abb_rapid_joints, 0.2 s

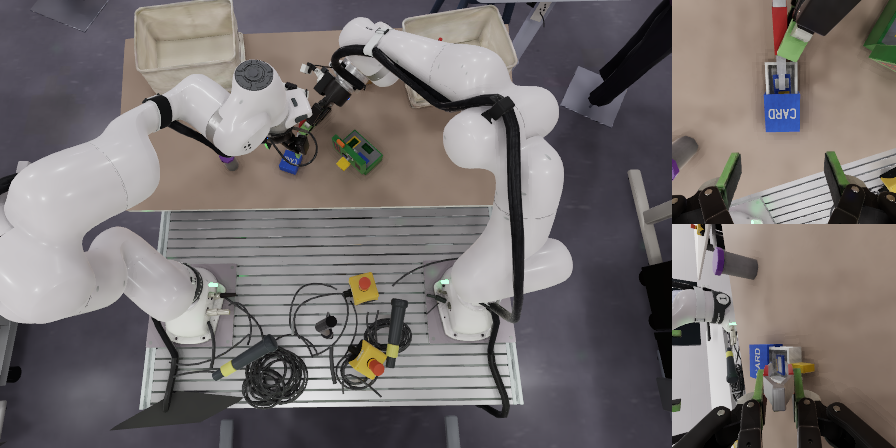R joints 14 35 18 -98 52 105 -51, 436 65 49, -58 66 -48, 50 -18 -85, 26. L joints -39 -20 -3 -142 1 127 -20, 338 113 121, 6 -3 -100, -34 -94 0, 74. Camera -141 -26 1069, 28 0 -96, -1 -100 -1
T_ROB_R: MoveAbsJ [13.7,34.7,17.7,-98.5,51.9,105.0,-51.3], vmax, fine, tool0;
T_ROB_R: g_MoveTo 25.6;
T_ROB_L: MoveAbsJ [-39.4,-19.6,-3.0,-142.0,1.5,127.0,-20.3], vmax, fine, tool0;
T_ROB_L: g_MoveTo 73.8;

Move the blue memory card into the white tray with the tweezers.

T_ROB_R: MoveAbsJ [13.7,34.6,17.7,-98.7,51.9,105.2,-51.4], vmax, fine, tool0;
T_ROB_R: g_MoveTo 32.7;
T_ROB_L: g_MoveTo 74.2;
